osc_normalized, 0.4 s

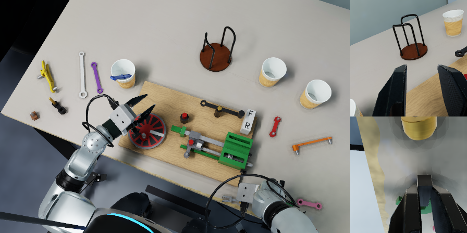R 238 -272 14, 6 -33 -94, 99 16 0, 10. L 314 147 159, 92 -38 -9, -39 -88 -25, 29. Camera 61 -52 944, 30 14 -94, 43 -90 0

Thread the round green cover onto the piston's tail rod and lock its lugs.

[-0.070, 0.162, 0.205, 0.295, 0.023, -0.081, 1.00, 0.000, 0.000, 0.000, 0.000, 0.000, 0.000, 0.27]
